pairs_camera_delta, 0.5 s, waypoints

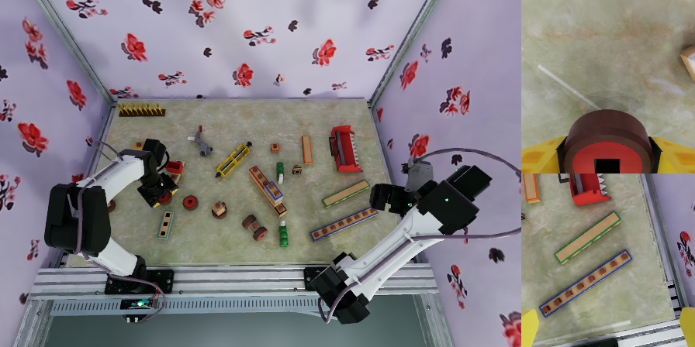R 346 65 695, 7 -4 100, 99 16 -6, 93. L -334 81 947, -1 48 88, 73 -60 34, 51. Camera 912, 2 -48 -88

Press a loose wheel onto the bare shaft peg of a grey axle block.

R: position x=+0 y=+0 z=+0 | L: position x=-157 y=-27 z=-63 rotation rx=-0.4 ry=+4.1 rz=+8.2 grip=-42
